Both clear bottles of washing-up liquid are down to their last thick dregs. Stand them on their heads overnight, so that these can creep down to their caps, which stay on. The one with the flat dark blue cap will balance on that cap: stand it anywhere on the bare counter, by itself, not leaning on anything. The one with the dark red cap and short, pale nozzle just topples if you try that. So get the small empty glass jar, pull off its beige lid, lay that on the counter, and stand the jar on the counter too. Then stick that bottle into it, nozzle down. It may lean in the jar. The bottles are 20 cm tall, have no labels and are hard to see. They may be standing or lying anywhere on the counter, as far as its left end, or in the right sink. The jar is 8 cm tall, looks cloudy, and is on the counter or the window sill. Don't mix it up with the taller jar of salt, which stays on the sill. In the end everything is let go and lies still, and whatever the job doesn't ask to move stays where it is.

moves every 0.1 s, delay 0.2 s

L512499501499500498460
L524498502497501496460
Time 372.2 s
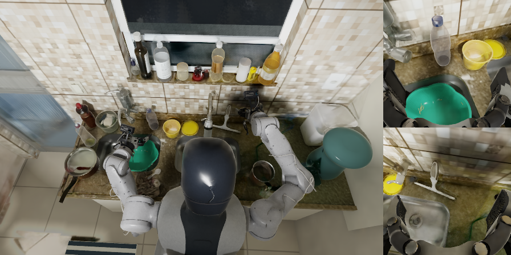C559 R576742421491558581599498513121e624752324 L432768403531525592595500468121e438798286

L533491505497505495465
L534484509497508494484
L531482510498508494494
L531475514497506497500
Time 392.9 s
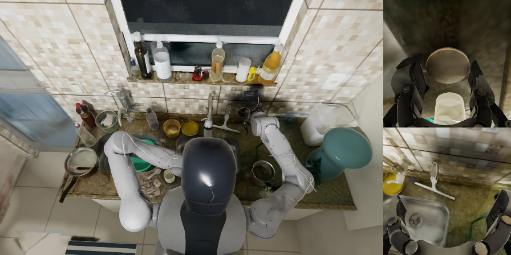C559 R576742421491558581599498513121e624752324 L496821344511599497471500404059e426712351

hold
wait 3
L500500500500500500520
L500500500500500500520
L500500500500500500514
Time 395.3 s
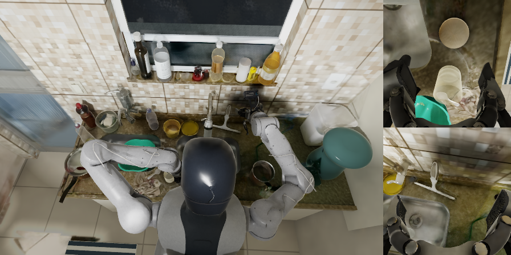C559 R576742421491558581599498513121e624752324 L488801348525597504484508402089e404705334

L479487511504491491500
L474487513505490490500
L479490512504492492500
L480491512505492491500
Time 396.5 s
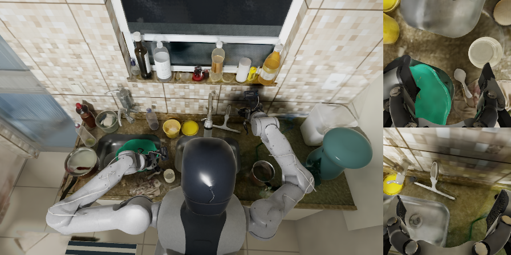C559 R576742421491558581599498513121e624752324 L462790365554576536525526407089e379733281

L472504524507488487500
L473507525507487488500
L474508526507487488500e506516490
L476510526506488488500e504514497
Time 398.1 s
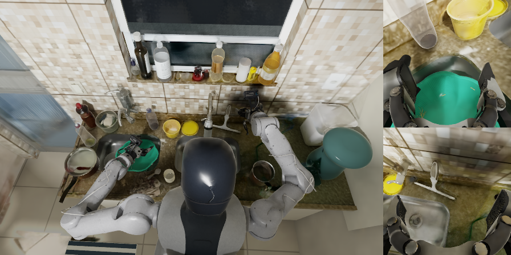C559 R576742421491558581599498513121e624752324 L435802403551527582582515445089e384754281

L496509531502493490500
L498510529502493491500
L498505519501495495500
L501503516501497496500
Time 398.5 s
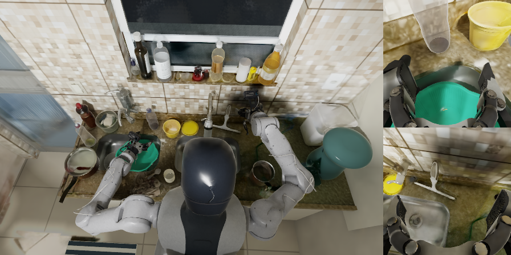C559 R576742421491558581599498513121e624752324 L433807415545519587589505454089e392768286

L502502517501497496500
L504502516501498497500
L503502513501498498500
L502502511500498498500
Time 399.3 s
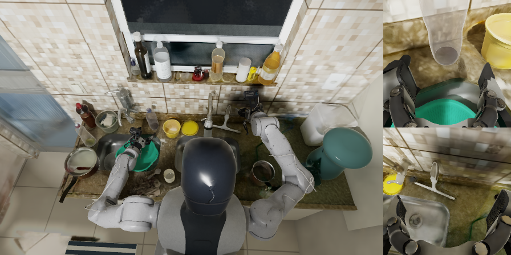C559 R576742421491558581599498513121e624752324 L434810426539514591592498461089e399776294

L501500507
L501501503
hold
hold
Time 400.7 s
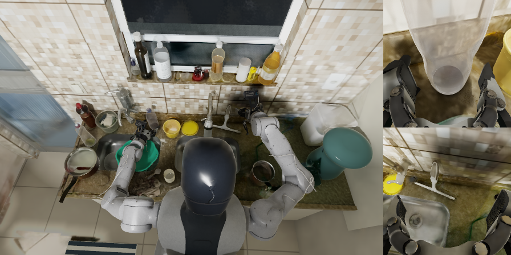C559 R576742421491558581599498513121e624752324 L440813442539512591592497462089e409781309

L503500509
L502500506501500500492
L501499503501500500492
L501500500500500500484
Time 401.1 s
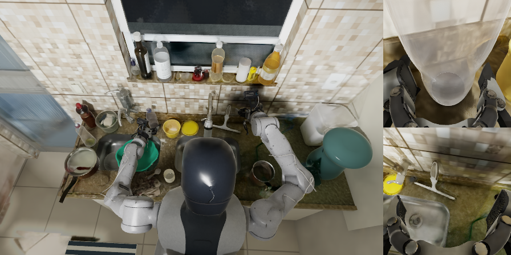C559 R576742421491558581599498513121e624752324 L441813445538512591592497462088e412781312

L501499500500500500484
L500499500500500500484
L500499500500500500484
L500499500500500500484
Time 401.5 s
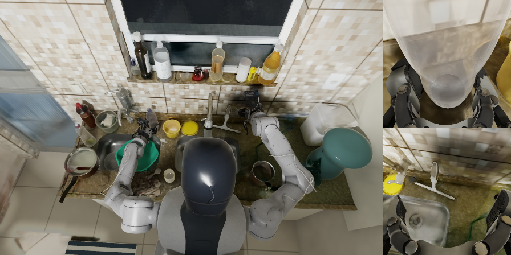C559 R576742421491558581599498513121e624752324 L441813446539512591592497462069e412781313

L500499500500500500484
L499499500500500500492
L499499500500499500492
L499490500500499500492
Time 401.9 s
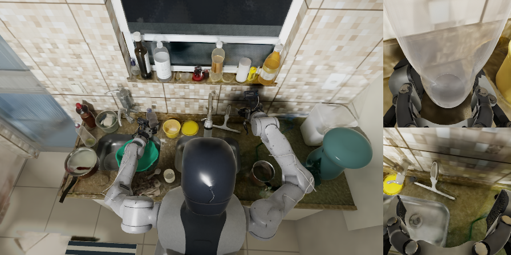C559 R576742421491558581599498513121e624752324 L442813446539512591592497461065e412781313

L500481500
L499469501
L500463500
L500475500
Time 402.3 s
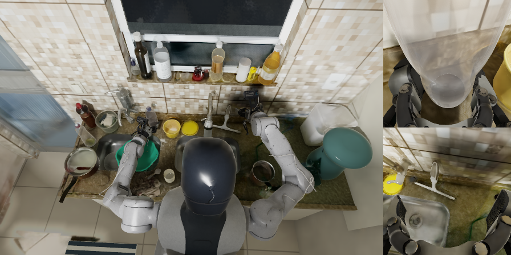C559 R576742421491558581599498513121e624752324 L441808446538513592593497462065e410780311

L500491500
hold
hold
hold
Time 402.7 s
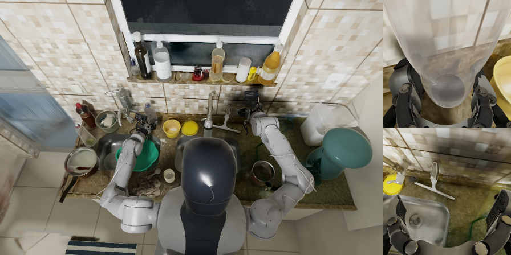C559 R576742421491558581599498513121e624752324 L441800446538512592593497462065e408779310

L503495497500501496490
L506488493499501491490
L509481489499501486490
L511476486499502483490
L512476486500503482490
L511476486501503481490
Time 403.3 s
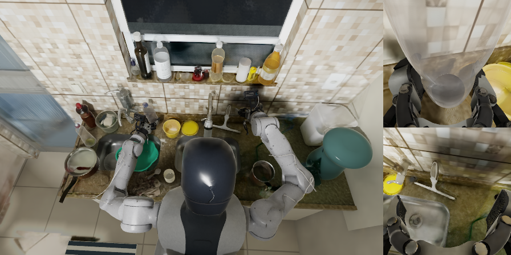C559 R576742421491558581599498513121e624752324 L444794442541508591590482461065e408780307

L511479487500503481490
L511480488500503481490
L511480490501504481490
L510482490501504482490
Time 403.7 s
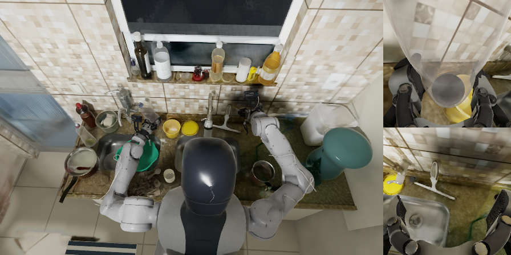C559 R576742421491558581599498513121e624752324 L449785437545496589580458457065e408782303

L509484492501503482490e514511494
L509484492501504481490e516512495
L508485493500504480490
L507486495499503481490
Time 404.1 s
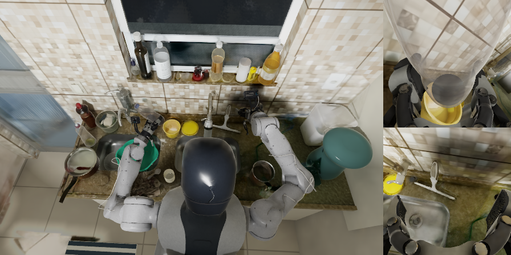C559 R576742421491558581599498513121e624752324 L453777433548483586563438453065e412786300

L507487495499503481490
L507488495499504481490
L506489496499504481490
L505490497498503482490
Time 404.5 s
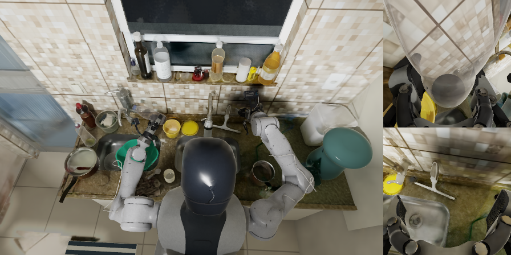C559 R576742421491558581599498513121e624752324 L456771431546472584540422452065e417789299

L505491498498503482490
L504491499498504481490
L503493499497504481490
L502494500496503482490
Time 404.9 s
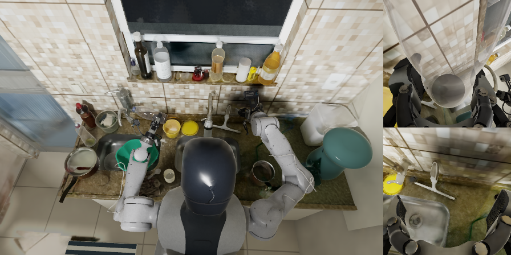C559 R576742421491558581599498513121e624752324 L457767429541463583515413453065e422791298

L502494501496503482490e519507499
L502494501496503481490e520507499
L499495501496503481490
L500496501496504482490
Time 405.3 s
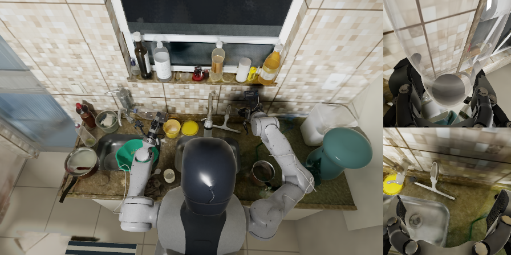C559 R576742421491558581599498513121e624752324 L458765430535458584489409459065e428794298

L499497503495503482490
L498497503494503482490
L497497503494503482490
L496498504495503482490
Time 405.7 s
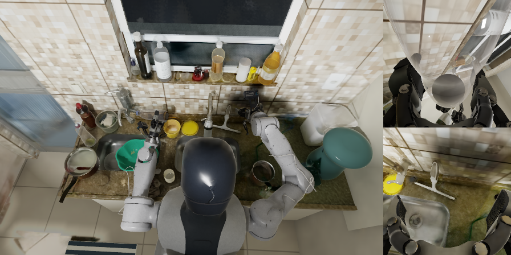C559 R576742421491558581599498513121e624752324 L458764430528457586466412467065e433795298

L495499504495503482490
L495499505494503482490
L494499505494502482490e519503501
L493499506494502482490e519502502
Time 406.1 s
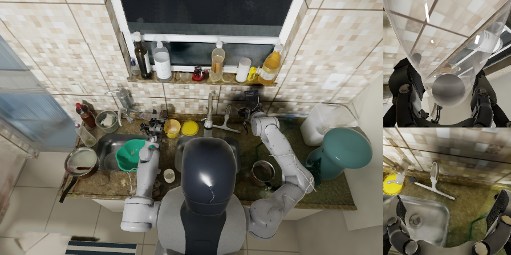C559 R576742421491558581599498513121e624752324 L456764432521459589440423479065e438797297

L491500506494502482490
L490501506494503483490
L490503507493503482490
L488503508493502482490
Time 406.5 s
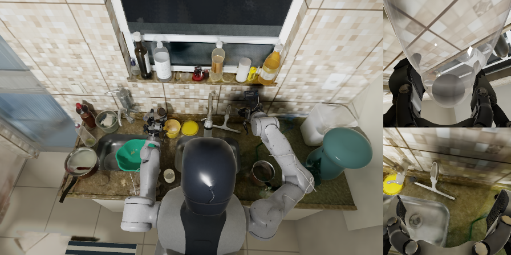C559 R576742421491558581599498513121e624752324 L453765435515464592421439489065e444797298

L488504508493502483490
L487505508493502483490
L486507508493502482490
L485509508493501482490
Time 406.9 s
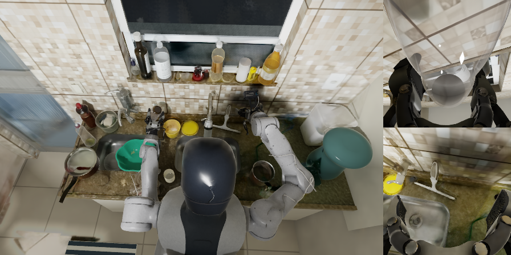C559 R576742421491558581599498513121e624752324 L449768438511473596408460499065e448797299

L485514508493501484490
L486517508493501485490
L488518506495501487490e511498506
L493516504497500490490e510499505
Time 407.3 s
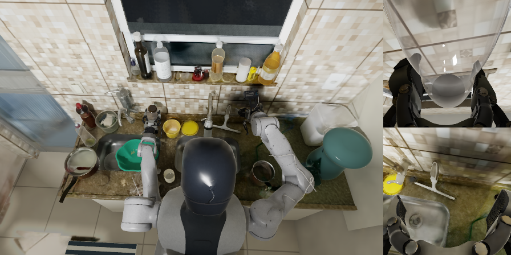C559 R576742421491558581599498513121e624752324 L443772441508481598401484505065e452797302

L495513503497500493490
L497511502498500496490
L498509501
L499509501499500498490
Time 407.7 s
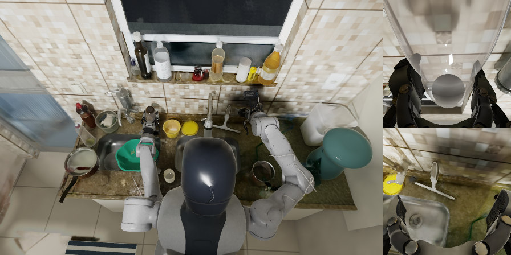C559 R576742421491558581599498513121e624752324 L440778443507485599400497506065e454796303

L500506500
L500506500
L501508500
L501510500
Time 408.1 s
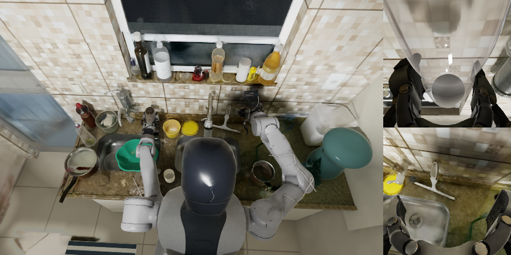C559 R576742421491558581599498513121e624752324 L440781443506486599400499506065e454796303

L500507500
L500504500
hold
hold
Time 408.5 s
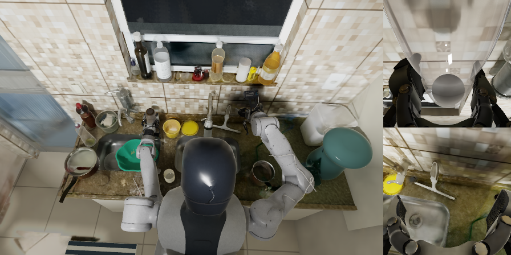C559 R576742421491558581599498513121e624752324 L440783443506486599400499506065e454796303

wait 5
L500500501500500500535
L500500501500500500535
L500500500500500500525
L500499500500500500507
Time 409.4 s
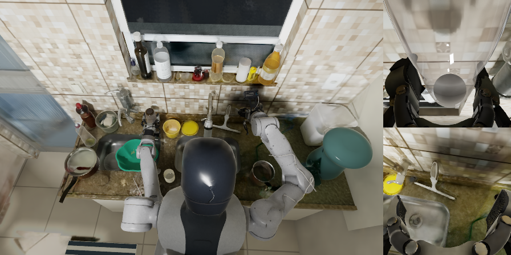C559 R576742421491558581599498513121e624752324 L440784443506486599400499506083e454796303

hold
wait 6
L500498488
L499495477
L496495468500500499496
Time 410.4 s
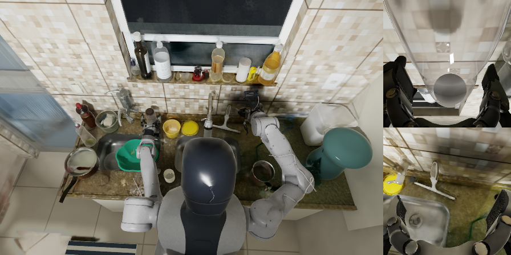C559 R576742421491558581599498513121e624752324 L440783442506486599400499506099e455797302

L494494465
L493495469499499500500
L483492479498496501500
L472488486497494501500
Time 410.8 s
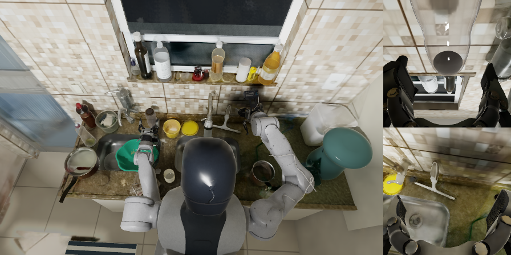C559 R576742421491558581599498513121e624752324 L438780431506486599400499506095e456798293

L468486488498494501500e491501495
L467488489497493501500e490501496
L466490489496492501500
L467489489497492500500
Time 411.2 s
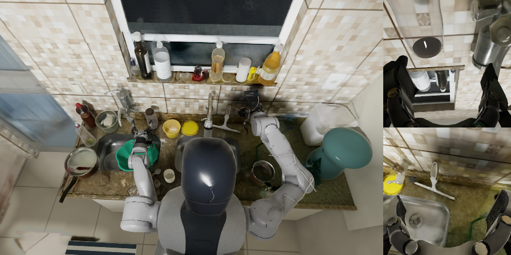C559 R576742421491558581599498513121e624752324 L427776425499490600400498499095e455799289

L466492488496490500500
L465493488496489500500
L467493489496489500500
L466497488496488500500
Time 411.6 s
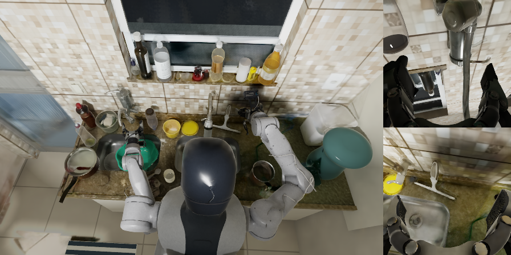C559 R576742421491558581599498513121e624752324 L414773421486497599401497486095e453799288

L466499487496487499500
L471501489496488499500
L471502490497487499500
L468506488496485498500
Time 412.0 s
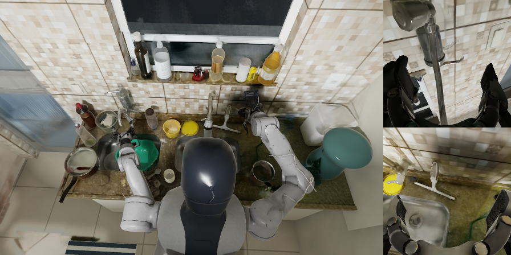C559 R576742421491558581599498513121e624752324 L400772416469503595405496469095e454799290

L477506491497489498500
L477508493497489498500e498500505
L470513491496485498500e498499509
L481508495497490499500
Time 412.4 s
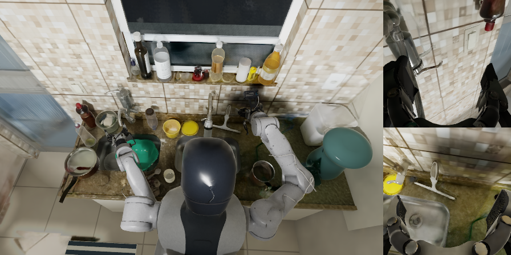C559 R576742421491558581599498513121e624752324 L388773412452508587413496452095e455798293

L481510495498489498500
L472515492498484497500
L482512496498490497500
L482512498499489497500
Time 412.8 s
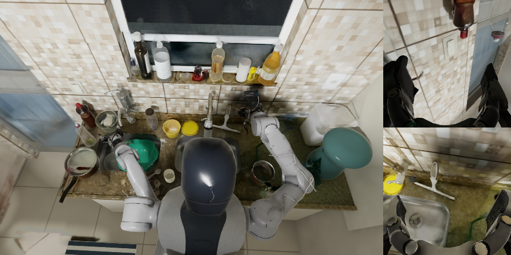C559 R576742421491558581599498513121e624752324 L377777409436512576424495436095e455798297

L473516496499483497500e495496519
L470519499499482496500e493493526
L471516502499483497500
L482509502499490498500
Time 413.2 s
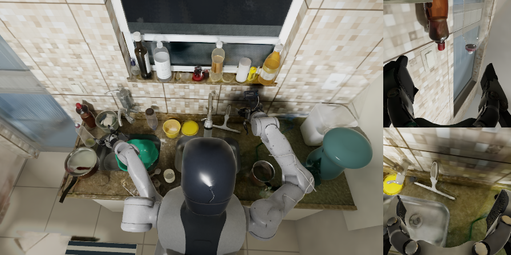C559 R576742421491558581599498513121e624752324 L367783407422517560439497421095e455796304

L484507504500492498500
L480508502500489498500
L482507503500490498500
L487505503500493499500
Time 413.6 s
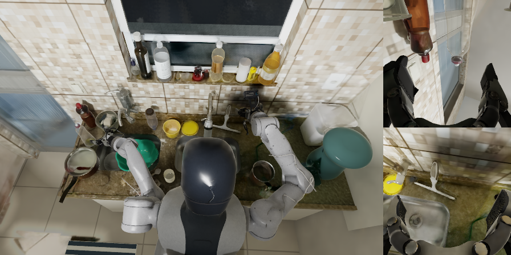C559 R576742421491558581599498513121e624752324 L359787407413520545454499411095e454793313

L489504502499493499500
L490503502499493499500
L492502503500495499500
L492502502500495499500
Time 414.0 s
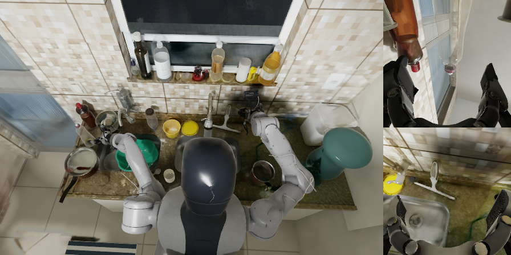C559 R576742421491558581599498513121e624752324 L353789408409522534465499406095e451790320

L492503502499495499500
L492502502499495499500e503489517
L493502502499495499500e505489516
L498503502
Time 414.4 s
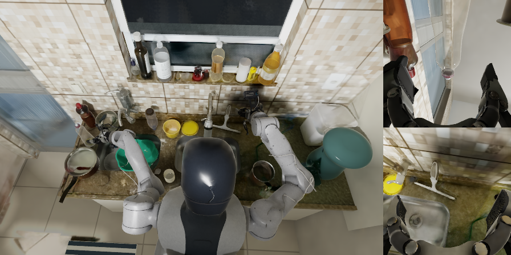C559 R576742421491558581599498513121e624752324 L350790409407523527472499404095e450787325

L500502501
hold
hold
hold
